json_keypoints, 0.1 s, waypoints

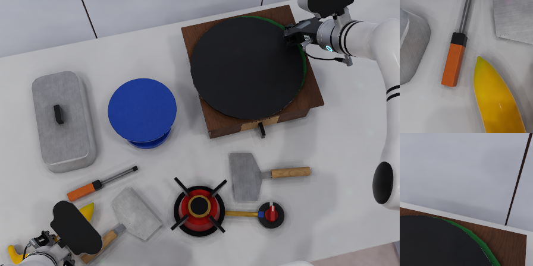R 581 -285 133, 61 20 -77, 31 -95 0, 0. L 280 265 39, 30 6 -95, -84 -45 -29, 39. Camera 109 27 1024, 32 -8 -94, -25 -97 0
{"right": {"points": [507.2, -309.7, 224.7, 577.5, -275.9, 132.9, 583.7, -294.9, 132.8]}, "left": {"points": [244.5, 257.6, 153.5, 255.2, 251.9, 30.5, 305.1, 278.7, 47.9]}}

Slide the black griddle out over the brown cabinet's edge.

{"right": {"points": [505.0, -305.6, 224.9, 575.0, -271.7, 133.1, 581.3, -290.7, 133.0]}, "left": {"points": [246.9, 261.1, 143.8, 274.8, 264.9, 26.7, 291.7, 273.8, 32.7]}}
